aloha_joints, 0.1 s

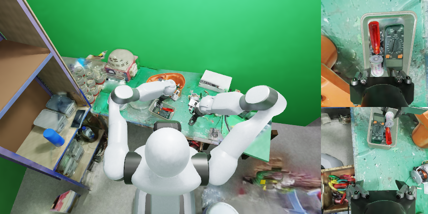R joints 76 58 -134 117 92 -20 -11, 425 -178 135, 23 20 -95, 92 -38 14, 89. L joints -33 -83 90 -66 -10 31 68, 584 49 67, 16 24 -96, -88 48 -3, 46. Camera -199 14 1310, 52 1 -85, 1 -100 -1
[-0.569, -1.442, 1.567, -1.144, -0.173, 0.536, 1.179, 0.51, 1.319, 1.017, -2.338, 2.044, 1.610, -0.354, -0.198, 0.99]

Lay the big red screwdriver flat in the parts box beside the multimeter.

[-0.637, -1.372, 1.541, -1.195, -0.198, 0.485, 1.211, 0.95, 1.319, 1.017, -2.338, 2.044, 1.610, -0.354, -0.198, 1.00]
